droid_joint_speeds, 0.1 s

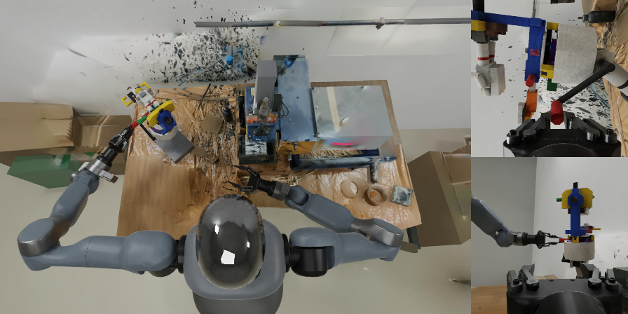R joints -48 30 -31 111 38 34 -17, 325 13 194, 33 94 12, 94 -34 6, 71. L joints -12 -3 83 -79 23 -30 -50, 532 452 237, 85 -52 1, 1 0 -100, 20. Camera -16 -15 1283, 36 1 -93, -1 -100 -1

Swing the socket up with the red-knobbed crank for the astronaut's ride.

[0.00, 0.00, 0.00, 0.00, 0.00, 0.00, 0.00, 0.31, 0.01, -0.02, 0.00, 0.03, 0.00, -0.01, -0.01, 0.97]
